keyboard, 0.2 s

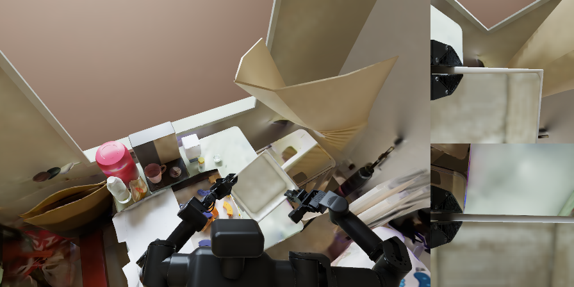R 386 1257 521, -27 83 48, -65 -53 55, 10. L 103 1202 602, 60 35 72, 64 34 -69, 10. Camera 1516, 0 83 56, 100 0 0

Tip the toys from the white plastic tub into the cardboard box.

R> d6 f6 s6 k4 e1 x10 L> d8 f8 w2 k3 e1 x10
